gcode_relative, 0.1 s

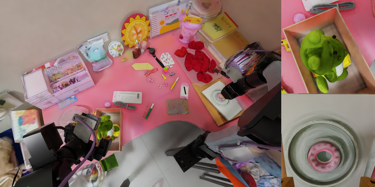R 136 -493 88, 15 1 -99, 1 -100 -1, 51. L 264 109 185, 36 -50 -79, -81 -59 1, 93. Camera 115 10 702, 34 -21 -92, -52 -85 0

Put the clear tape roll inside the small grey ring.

T1 G91 G1 X0.2 Y0.4 Z0.1 A0.0 B0.0 C0.0 S51.3
T2 G91 G1 X0.0 Y0.0 Z0.0 A0.0 B0.0 C0.0 S93.0
